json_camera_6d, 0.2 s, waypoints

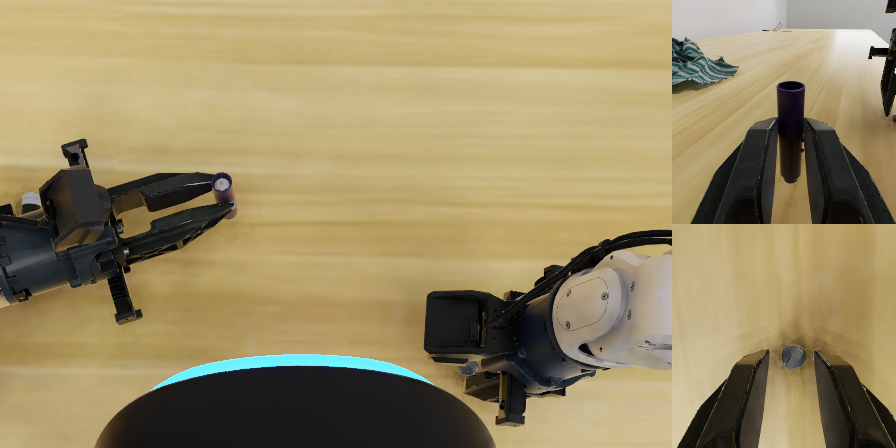R 89 90 839, -39 26 88, 8 -95 32, 23. L -76 -17 813, 95 -30 10, 32 90 -28, 13. Camera 842, 1 -30 -95
{"right": {"position": [0.089, 0.090, 0.839], "rotation": [-0.918, -0.194, -0.345, 0.081, -0.945, 0.316], "gripper": 0.023}, "left": {"position": [-0.076, -0.017, 0.813], "rotation": [0.005, -0.301, -0.953, 0.317, 0.905, -0.285], "gripper": 0.013}}

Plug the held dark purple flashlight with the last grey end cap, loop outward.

{"right": {"position": [0.089, 0.089, 0.839], "rotation": [-0.918, -0.194, -0.345, 0.081, -0.945, 0.316], "gripper": 0.005}, "left": {"position": [-0.076, -0.017, 0.813], "rotation": [0.004, -0.300, -0.954, 0.317, 0.905, -0.283], "gripper": 0.000}}
